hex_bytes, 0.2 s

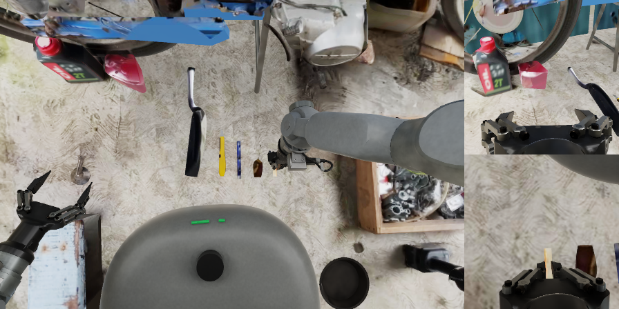R 210 879 16, 0 95 -30, -100 -1 -2, 9. L -328 654 -10, 23 59 77, 96 -2 -28, 97. Camera 894, 7 99 7, 100 -7 0

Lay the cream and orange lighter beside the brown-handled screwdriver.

7FC8027FF800800800A38800800800800800800000
